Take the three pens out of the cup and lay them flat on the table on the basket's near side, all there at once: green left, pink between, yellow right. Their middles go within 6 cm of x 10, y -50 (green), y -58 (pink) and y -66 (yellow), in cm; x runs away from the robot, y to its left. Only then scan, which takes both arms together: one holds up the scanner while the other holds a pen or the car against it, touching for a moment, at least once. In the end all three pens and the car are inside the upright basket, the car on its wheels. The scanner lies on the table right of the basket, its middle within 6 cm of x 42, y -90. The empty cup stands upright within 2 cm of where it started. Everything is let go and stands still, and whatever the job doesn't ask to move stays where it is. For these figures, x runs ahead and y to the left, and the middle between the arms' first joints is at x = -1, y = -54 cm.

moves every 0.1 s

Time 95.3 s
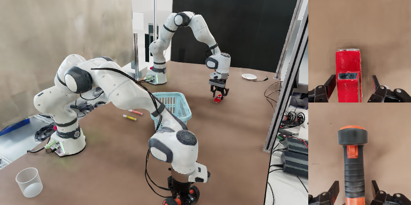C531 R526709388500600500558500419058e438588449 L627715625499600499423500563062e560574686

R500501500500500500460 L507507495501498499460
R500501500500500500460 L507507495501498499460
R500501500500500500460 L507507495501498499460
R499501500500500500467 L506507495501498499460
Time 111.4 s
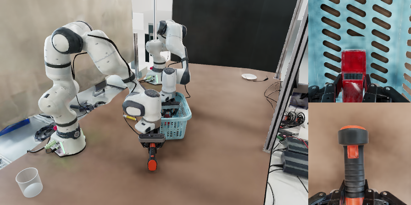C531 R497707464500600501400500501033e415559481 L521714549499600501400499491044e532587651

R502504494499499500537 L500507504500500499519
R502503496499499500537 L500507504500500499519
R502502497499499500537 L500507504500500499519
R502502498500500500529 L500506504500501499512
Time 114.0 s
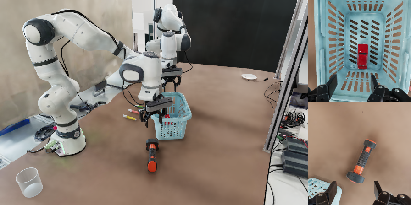C531 R499662463502600500410502457070e388552486 L525660551505600498401505489063e525567670

R496487498500494503500 L506464514503503505500
R496492498500497503500 L509469517503503506500
R496495498 L512471521502503506500
R496497498 L517468526502503506500
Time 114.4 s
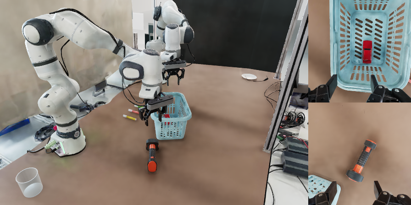C531 R499660463502600500411502454070e387552486 L530651554504600498401504489063e524564675

R496498498 L513473524502503505500
R497498498 L514473528502503505500
R498498498 L514473531502503504500
R499498498 L517471534502503505500
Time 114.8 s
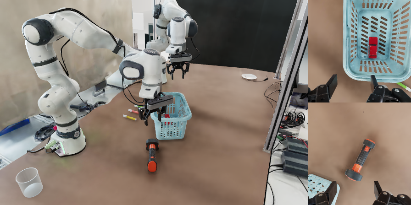C531 R498660463501600500411501454070e387552486 L537643560504600499401504489063e524561680

R499499498 L513476529502503504500
R499499498 L514475530502503504500
R500499498 L515475531502503504500
L517473533502503505500
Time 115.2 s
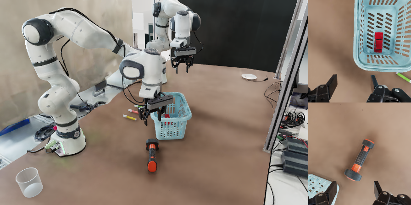C531 R498659463500600500411500454070e387552486 L544635567504600499401504489063e523558686

L513477527501503505500
L514476528501503505500
L514475529501504504500
L515474530501504504500
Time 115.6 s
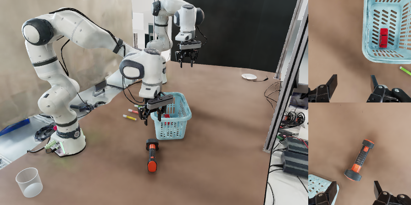C531 R498659463500600500411500454070e387552486 L552628574504600499401504488063e521556691

L510479525501504505500
L507481523501504505500
L505484520501504505500
L504485518501504505500
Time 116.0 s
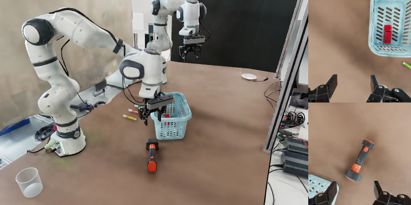C531 R498659462500600500411500454070e387552486 L558622580504600499401504489063e520554695

L502487516501504505500
L500489513501504505500
L498490511501504505500
L497492510501503505500
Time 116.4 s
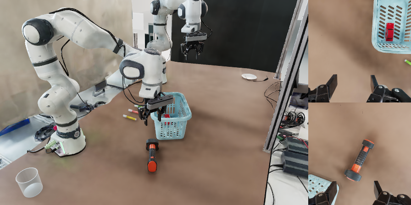C531 R498659462500600500411500454070e387552486 L560620583504600500401504489063e519554697

L497492509501503505500
L497492508501504505500
L497491508501504505500
L496491507500504505500
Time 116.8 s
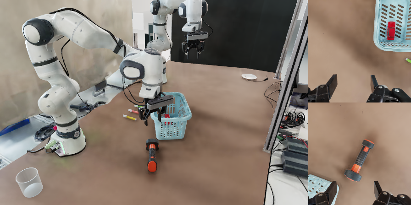C531 R498659462500600500411500454070e387552486 L562618584505600500401505488063e519554698

L495493505500504505500
L493494504500504505500
L492496503501504506500
L491497503501504506500
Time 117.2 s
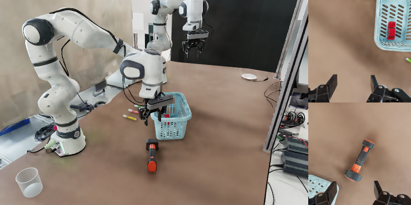C531 R498659462500600500411500454070e387552486 L563617585505600500401505488063e519554698

L491497502501504506500
L492497502500504505500
L492497501500504505500
L492497501500504505500
L492497501500504505500
L492497501500504505500
L492497501500504505500
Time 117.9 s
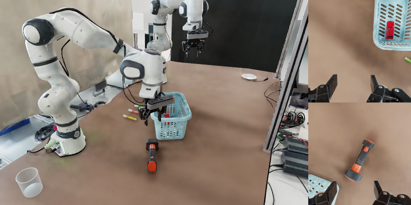C531 R498659463500600500411500454070e387552486 L562618585503600500401503489063e519554698

L494497502501503504500
L496497501501502503500
L497497499
L498497498
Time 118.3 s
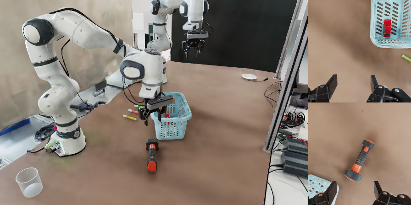C531 R498659462500600500411500454070e387552486 L561617586501600500400501491063e519554699

L498497497
L498497497
L498498497
L498498497
L498498497
L498498497
L498498497
L499498497
L500499497
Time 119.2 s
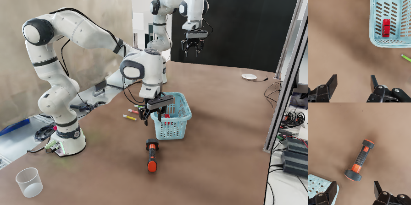C531 R498659462500600500411500454070e387552486 L560617586500600500400500492063e519554699

L501500498
L501501498
L501502498
L500502497
L500502497
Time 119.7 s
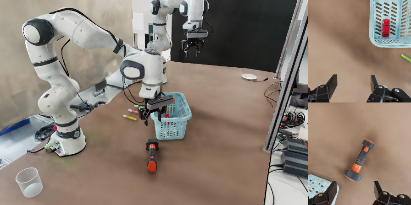C531 R498659462500600500411500454070e387552486 L560616586500600500400500492063e519554698

L500502498
R499500505500496500475 L500501498
R498501510500492500475
R497501518500485500477
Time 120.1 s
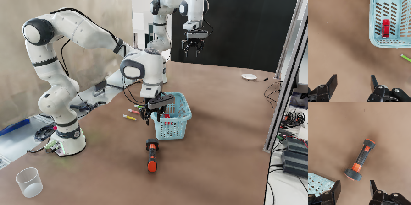C531 R498659464500600500414500450052e387552486 L560616586500600500400500492063e519554698

R495501524500481500488
R492501530500477500500
R490501533500474499500
R488501535500473499500
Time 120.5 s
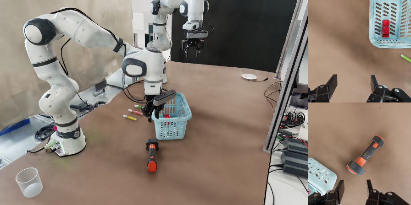C531 R499660472499600500428499431045e387552487 L560617586500600500400500492063e519554698

R486500535500472499500
R486500535500472499500
R486500535500472499500
R487500535501473499500
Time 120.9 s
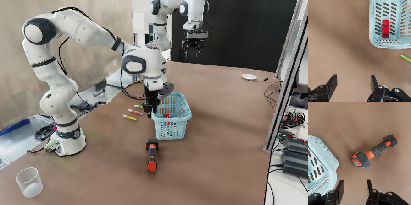C531 R497660482499600499450499413045e384552488 L560617585500600500400500492063e519554698

R487501535501473499500
R487501535501473499500
R487501535501472499500
R487501536502472499500
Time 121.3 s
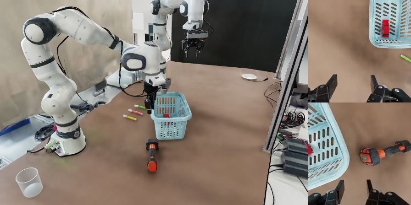C531 R495660492499600499477498403045e383552489 L560617585500600500400500492063e519554698

R488501536502472499500
R488501536502473499500
R488501536502473499500
R488501536502473499500
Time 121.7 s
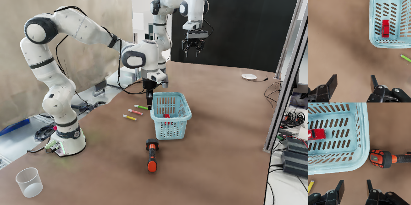C531 R494660502499600498505498400045e382552489 L560617585500600500400500492063e519554698

R488501536502473499500
R488501536502473499500
R488501536503473499500
R489501536503473500500
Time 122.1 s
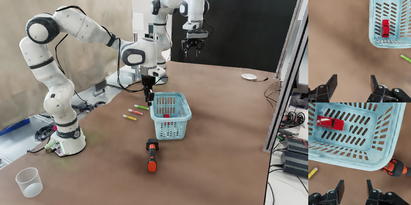C531 R492660513499600498533498406045e382552490 L560617585500600500400500492063e519554698

R489501536503473500500
R490501536502472500500
R491501537502472500500
R492501537502473500500
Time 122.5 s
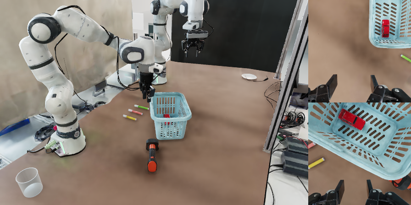C531 R489660523500600498559498419045e381552490 L560617585500600500400500492063e519554698

R494501537503473500500
R496501538503473500500
R497501538503473500500
R498502539503473500500
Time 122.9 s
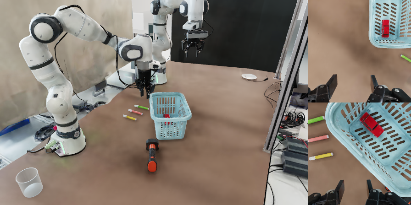C531 R486660532500600498579499439045e382552491 L560617585500600500400500492063e519554698

R499502540503472500500
R499503541503472500500
R499503541503473501500
R500503541503473501500
